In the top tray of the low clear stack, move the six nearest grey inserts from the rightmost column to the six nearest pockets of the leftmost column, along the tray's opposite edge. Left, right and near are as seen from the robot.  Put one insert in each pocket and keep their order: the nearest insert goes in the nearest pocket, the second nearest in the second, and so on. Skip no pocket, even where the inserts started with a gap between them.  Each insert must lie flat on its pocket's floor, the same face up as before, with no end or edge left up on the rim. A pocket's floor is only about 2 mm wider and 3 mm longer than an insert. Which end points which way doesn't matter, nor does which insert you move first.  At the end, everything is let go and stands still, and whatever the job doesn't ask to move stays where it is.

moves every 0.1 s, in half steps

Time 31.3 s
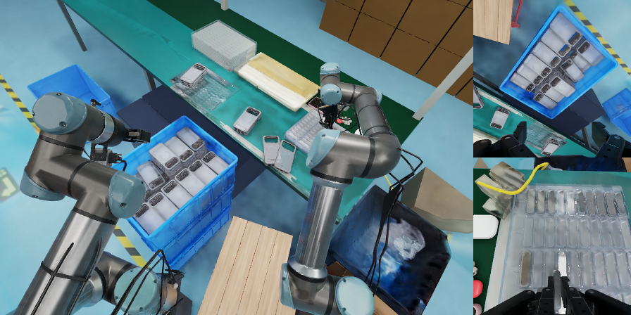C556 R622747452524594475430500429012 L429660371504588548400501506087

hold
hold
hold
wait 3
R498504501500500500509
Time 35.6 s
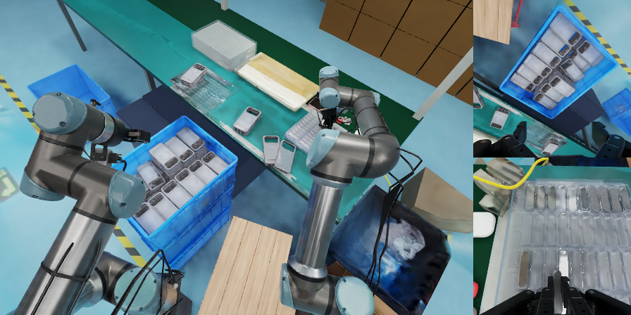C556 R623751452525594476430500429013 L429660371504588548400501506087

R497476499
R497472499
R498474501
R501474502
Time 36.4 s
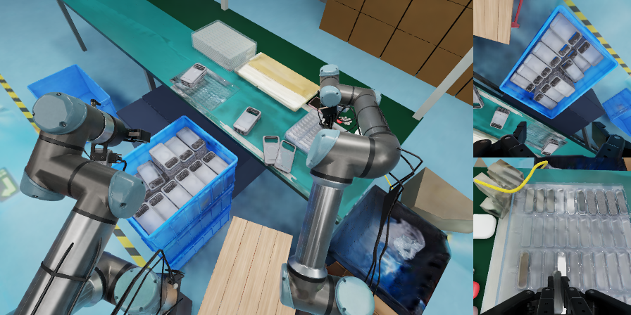C556 R622749452525594475430500429013 L429660371504588548400501506087

R501490502
R501492502
R501496502
hold
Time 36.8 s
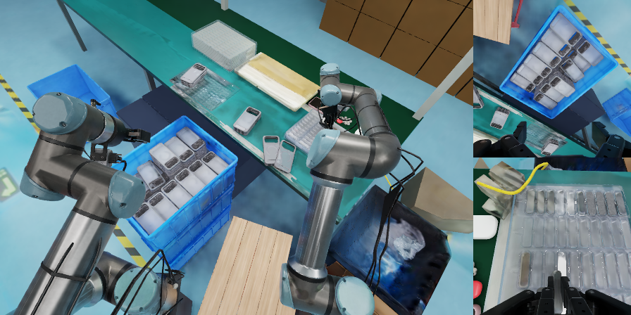C556 R622748452525594476430500429013 L429660371504588548400501506087

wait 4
R473504520
R410506558
R344510589500502500500
R324512591
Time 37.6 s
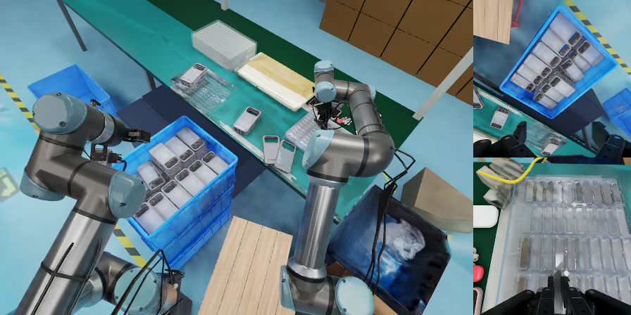C556 R614748458525594476430500429013 L429660371504588548400501506087

R355510570
R401510544
R444508523
R472506510
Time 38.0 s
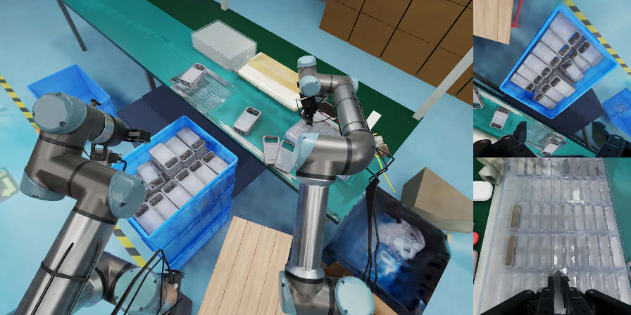C556 R600748464525594476429501429013 L429660371504588548400501506087

R487504504
R494504500
R496504499
hold
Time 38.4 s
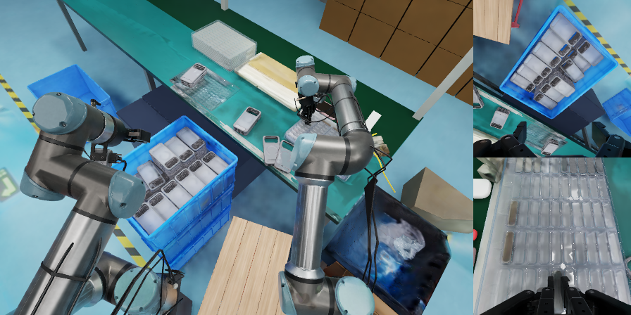C556 R599749465525594476429500429013 L429660371504588548400501506087

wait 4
R502502499
R503502501
R503504501
R503506501
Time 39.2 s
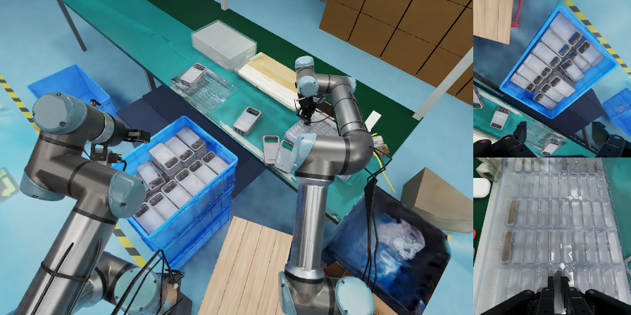C556 R599749465525594476429500429013 L429660371504588548400501506087

R502506499
R502508499
R502508499
R502508499
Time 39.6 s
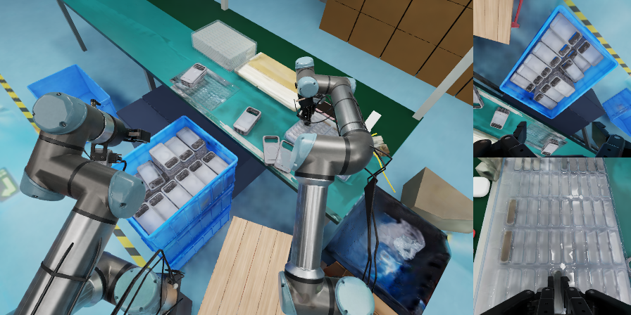C556 R599750465525594476429500429013 L429660371504588548400501506087

R502508499
R502506499
R500506500
hold
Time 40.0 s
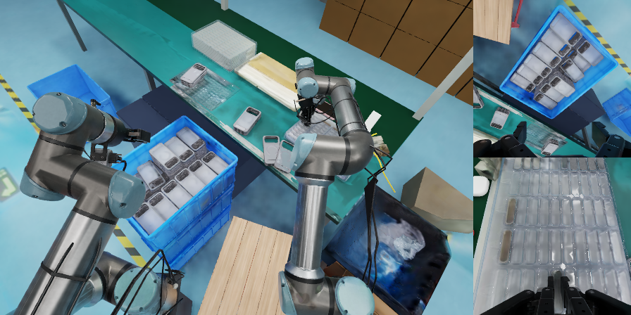C556 R599751465525594476429500429013 L429660371504588548400501506087

hold
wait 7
R500498500500502500507
R500498500500502500507
R500498500500502500507
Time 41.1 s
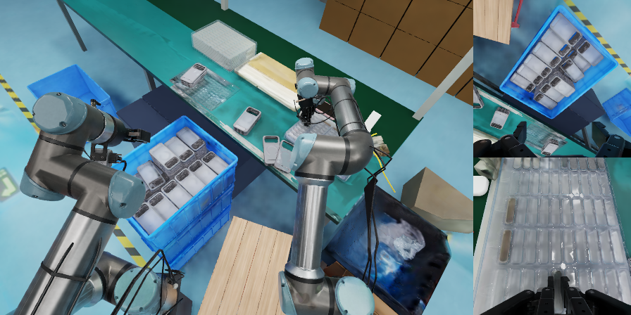C556 R599751465525594476429500430015 L429660371504588548400501506087

R500498500500500500507
R500488500
R500476500
R502472499
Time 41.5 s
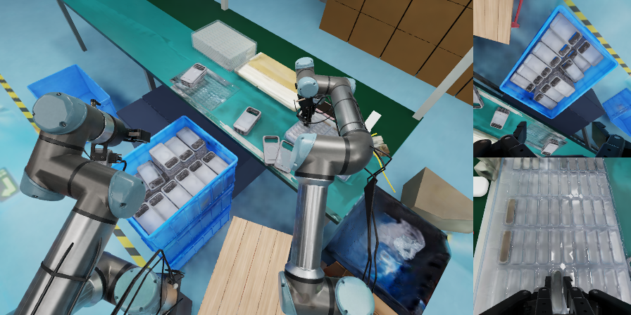C556 R599751465524594475429500430020 L429660371504588548400501506087

R500476500
R500480500
R501486502
R501490502
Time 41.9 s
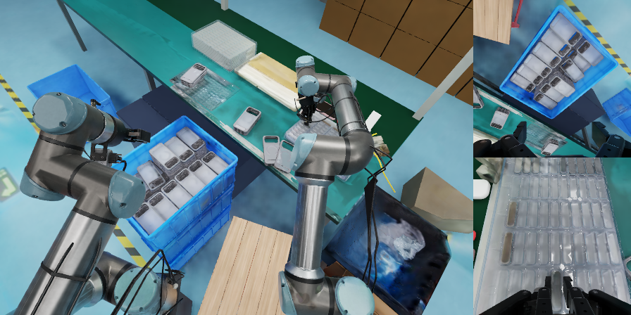C556 R599748465524594475429500430020 L429660371504588548400501506087

R501492502
R500494500
hold
hold
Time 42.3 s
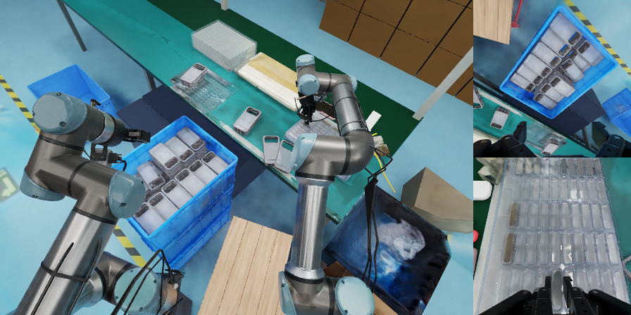C556 R599747465525594476429500430020 L429660371504588548400501506087

hold
R502504499
R500504500
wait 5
R509502495
R530500483
R562498464
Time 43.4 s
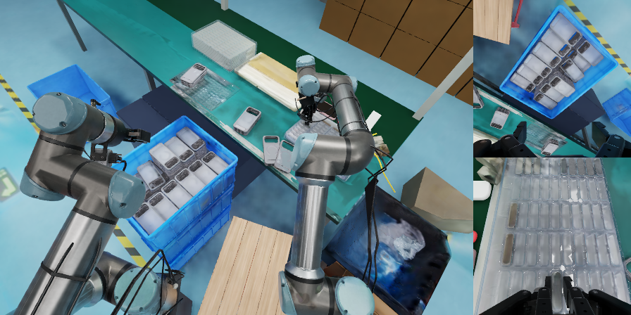C556 R600748464525594475429500430020 L429660371504588548400501506087

R596492442
R629488412
R650490382
R661494352
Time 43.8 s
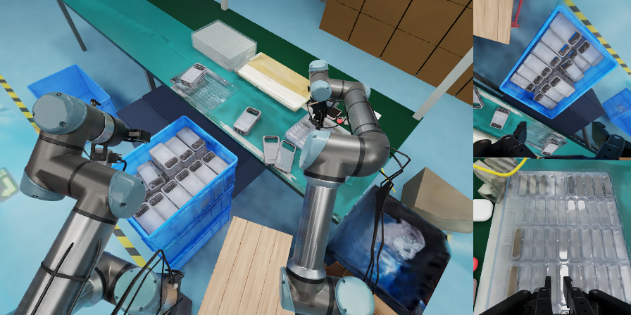C556 R611748457524594475429500430020 L429660371504588548400501506087

R661496327
R651500310
R632504303
R609506311
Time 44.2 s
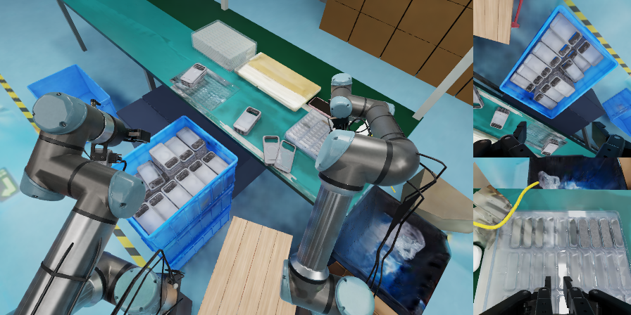C556 R632748433524594475429500430020 L429660371504588548400501506087

R585506332
R559506370
R536502414
R521500449
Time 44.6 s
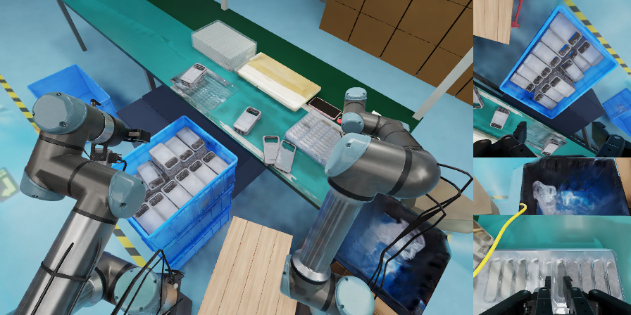C556 R641749417524594475429500430020 L429660371504588548400501506087

R510498473
R504496488
R503496495
R501496497
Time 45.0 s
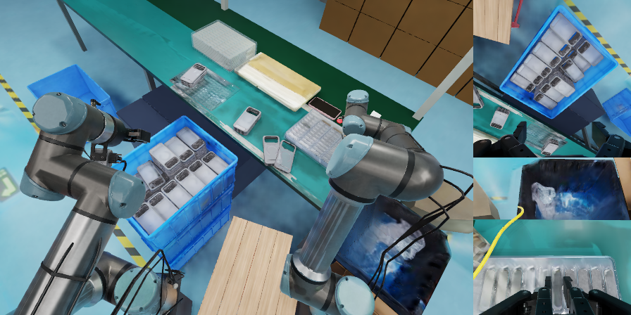C556 R642749414524594475429500430020 L429660371504588548400501506087

R502496499
hold
hold
hold
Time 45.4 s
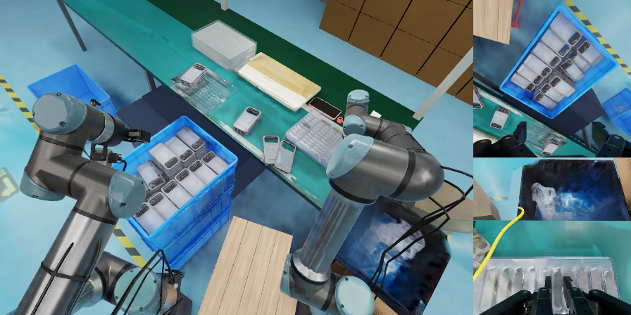C556 R642749414525594476429500430020 L429660371504588548400501506087

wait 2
R498502501
R498506501
R498508501
R500510500
R500512500
R500512500
R498512501
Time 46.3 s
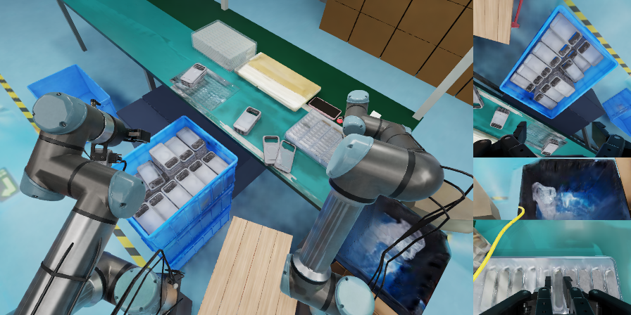C556 R642749414525594476429501430020 L429660371504588548400501506087

R497512499
R497512499
R497514499
R497514499
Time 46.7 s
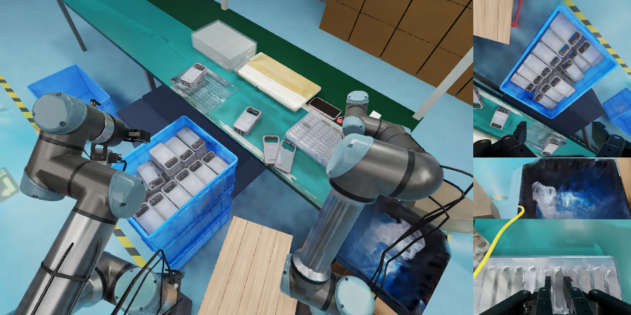C556 R642750414525594476429501430020 L429660371504588548400501506087

R497514499
R499512498
R499508498
R499506498
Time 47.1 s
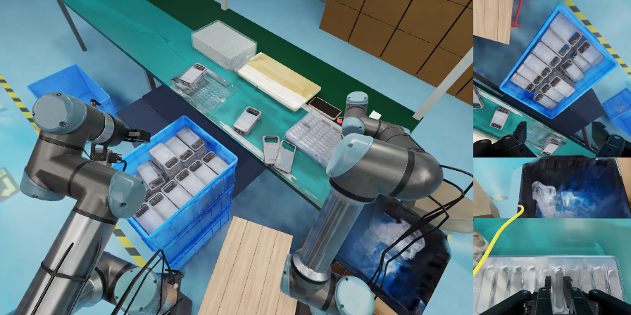C556 R642751414525594476429501430020 L429660371504588548400501506087

R499506498
R499506498
R497506499
R498504501
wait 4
R500500500499500503492
R500500500499500503492
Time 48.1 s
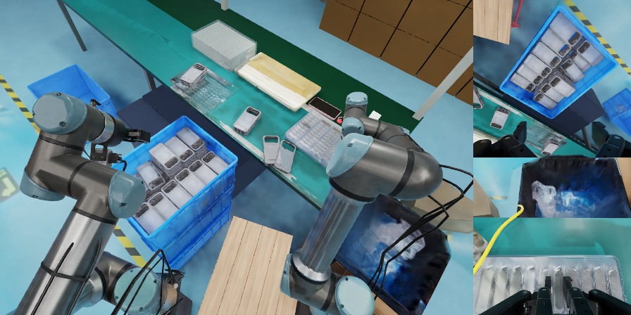C556 R642752414525594476429501430020 L429660371504588548400501506087

R500500500499500503492
R498500501
R500486500
R500474500
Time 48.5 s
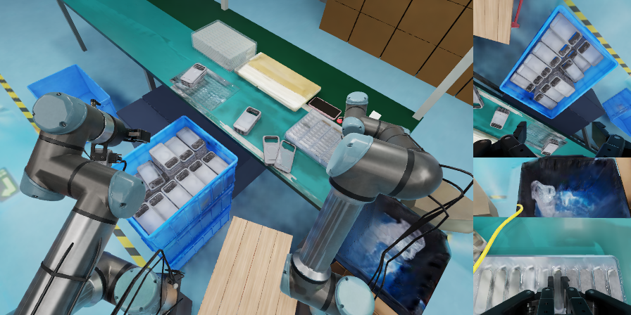C556 R642752414524594475429499430013 L429660371504588548400501506087

R500466500
R501468502
R501474502
R501482502
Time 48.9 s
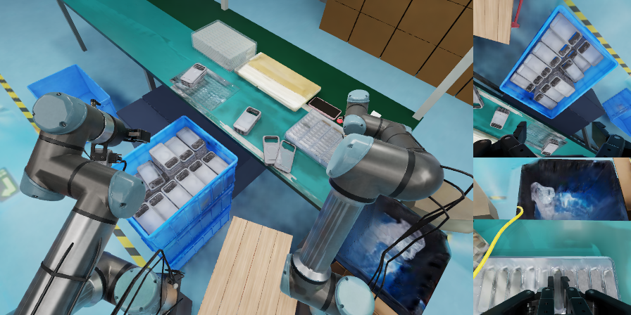C556 R642749414524594475429499430013 L429660371504588548400501506087

R501488502
R501490502
R501492502
R501492502
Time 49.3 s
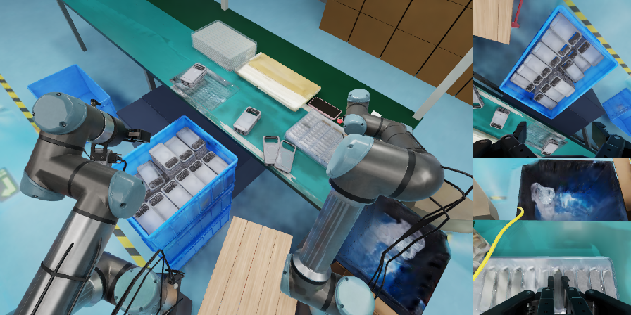C556 R642748414524594475429499430013 L429660371504588548400501506087

R501494502
hold
hold
hold
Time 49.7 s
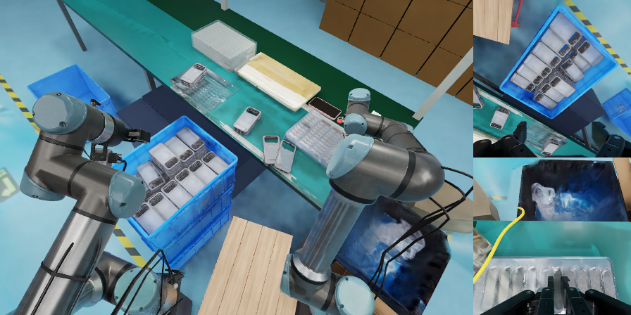C556 R642747414524594475429499430013 L429660371504588548400501506087

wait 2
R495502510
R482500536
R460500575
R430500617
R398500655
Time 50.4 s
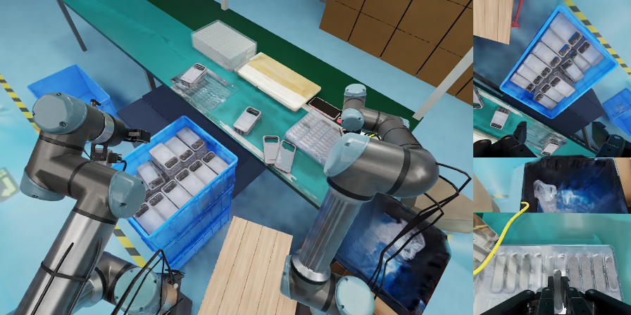C556 R638747422524594476429500430013 L429660371504588548400501506087

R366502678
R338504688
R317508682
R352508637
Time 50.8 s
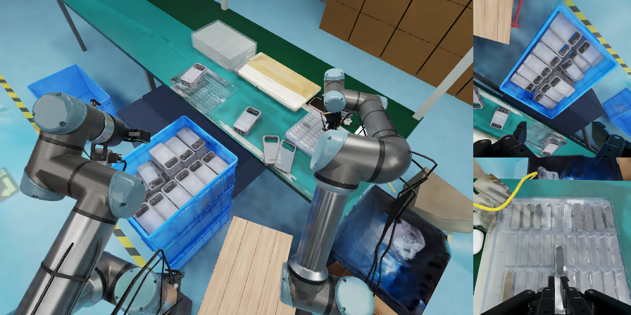C556 R621746444524594476429500430012 L429660371504588548400501506087

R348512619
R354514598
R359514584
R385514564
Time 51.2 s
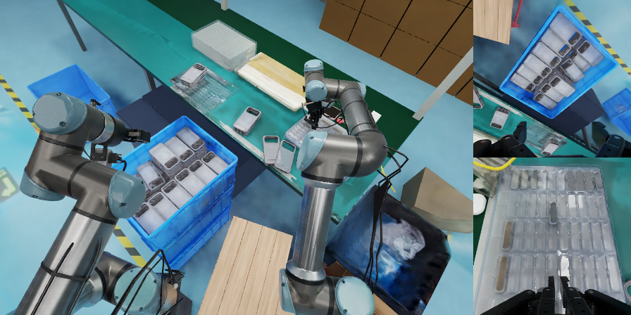C556 R603747457524594476429500430012 L429660371504588548400501506087

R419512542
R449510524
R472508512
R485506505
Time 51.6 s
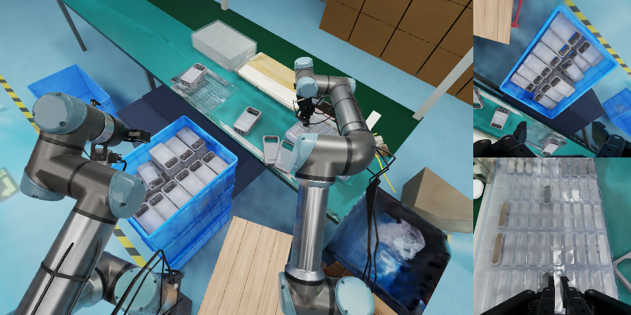C556 R596748461524594475429500430012 L429660371504588548400501506087

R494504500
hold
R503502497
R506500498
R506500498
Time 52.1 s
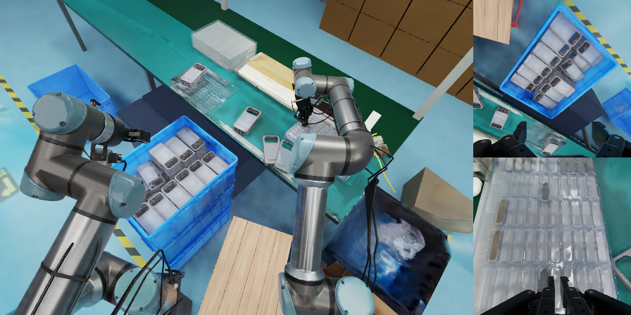C556 R595749461524594475429499430012 L429660371504588548400501506087

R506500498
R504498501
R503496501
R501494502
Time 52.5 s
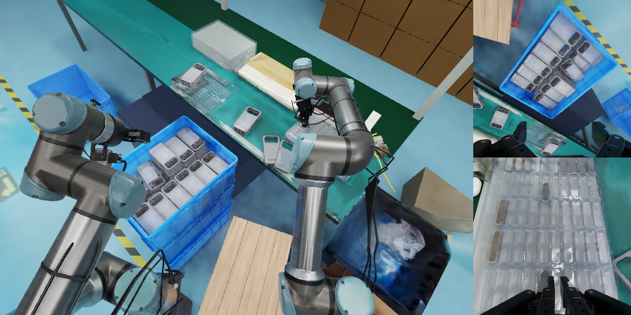C556 R595749461524594475429499430012 L429660371504588548400501506087

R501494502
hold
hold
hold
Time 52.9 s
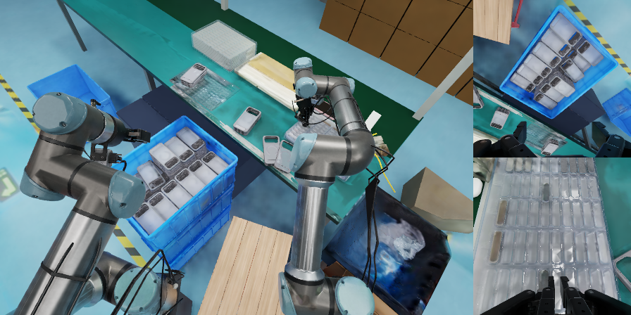C556 R595749461524594475429499430012 L429660371504588548400501506087

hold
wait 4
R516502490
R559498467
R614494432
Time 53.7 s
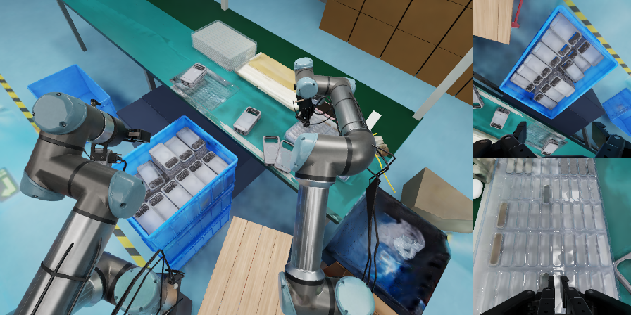C556 R598748460524594475429499430012 L429660371504588548400501506087

R664490392
R690490356
R685492340
R648494357
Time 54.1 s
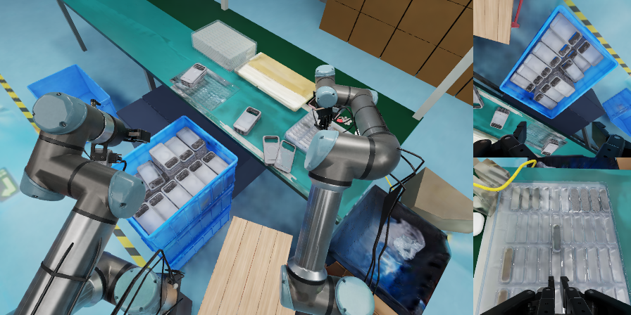C556 R618747446524594475429499430012 L429660371504588548400501506087

R600498396
R559500436
R530500464
R515500482
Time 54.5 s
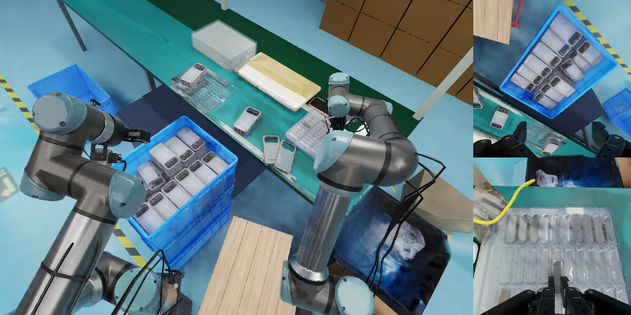C556 R627747436524594475429499430012 L429660371504588548400501506087

R508500491
R505500496
hold
hold
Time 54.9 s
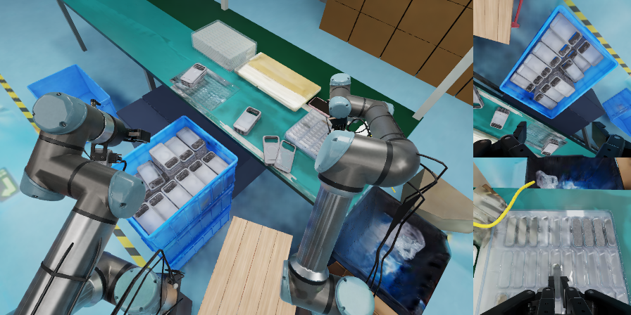C556 R628747435524594475429499430012 L429660371504588548400501506087

hold
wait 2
R498504501500500500509
R498506501500500500509
R498508501500500500509
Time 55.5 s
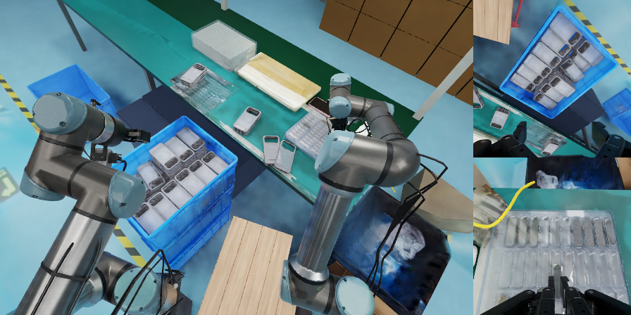C556 R628747435524594475429500430015 L429660371504588548400501506087

R498512501500500500509
R498514501
R497514499
R497514499
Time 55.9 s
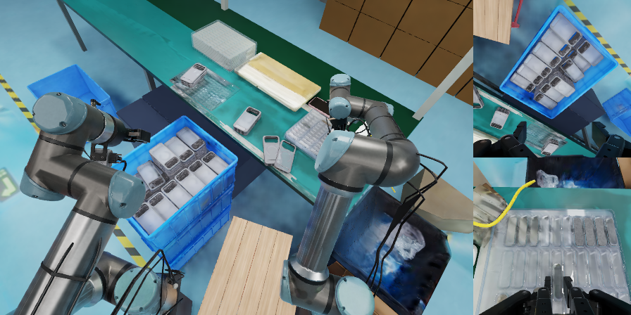C556 R628748435524594476429500430020 L429660371504588548400501506087

R497514499
R499514498
R499514498
R499514498
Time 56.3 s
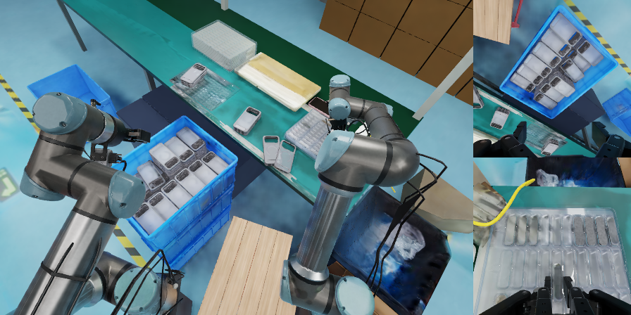C556 R628749435524594476429500430020 L429660371504588548400501506087

R499514498
R499514498
R497514499
R497514499
